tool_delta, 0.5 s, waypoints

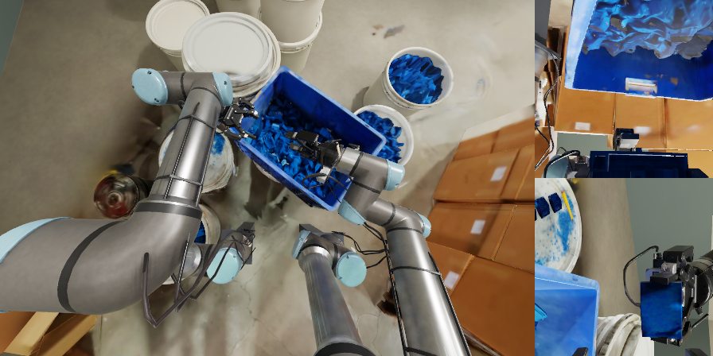R 73 496 199, -83 32 47, -28 -95 16, 70. L -38 498 244, 90 23 -36, 36 2 93, 67. Camera 1308, -1 99 13, 100 1 0

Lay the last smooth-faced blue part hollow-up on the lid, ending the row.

R501499429499500499501 L551440382493540490460
